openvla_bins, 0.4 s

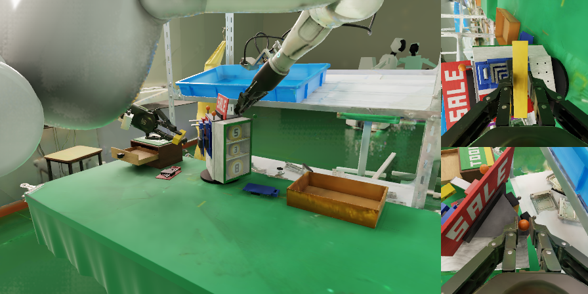R 67 -130 1061, -44 46 77, 78 -24 58, 16. L -148 -37 1024, 88 44 -18, -37 88 31, 20. Camera 422, 0 -96 -28

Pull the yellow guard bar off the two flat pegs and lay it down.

128 128 128 128 128 128 40 123 148 127 133 142 185 23
